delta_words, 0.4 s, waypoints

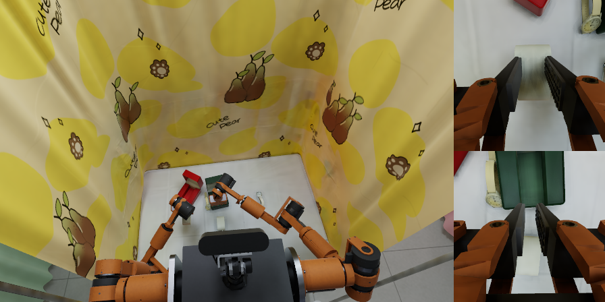R -81 1384 605, -4 96 26, 99 0 15, 12. L -251 1365 544, -2 98 21, 100 0 8, 26. Camera 1481, -2 82 57, 100 3 0

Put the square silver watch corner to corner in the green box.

R left 3 down 26 away 59 ccw 6 open 2 L right 0 close 10
